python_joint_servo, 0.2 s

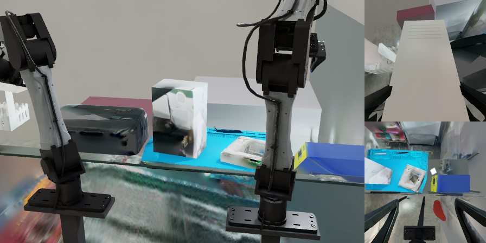R joints -13 78 99 -83 -7 -12, 281 -291 320, 49 1 -87, 3 -100 0, 98. L joints 57 107 97 -54 42 57, 330 555 223, 74 -8 -67, -16 -99 -5, 82. Camera -841 -181 580, 92 16 -36, 17 -99 0
right.servo_j([-0.218, 1.355, 1.735, -1.455, -0.120, -0.212])
right.gripper.move(0.098)
left.servo_j([0.994, 1.860, 1.700, -0.950, 0.727, 0.998])
left.gripper.move(0.082)

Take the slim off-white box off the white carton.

left.servo_j([1.027, 1.916, 1.569, -0.834, 0.804, 1.052])
left.gripper.move(0.065)
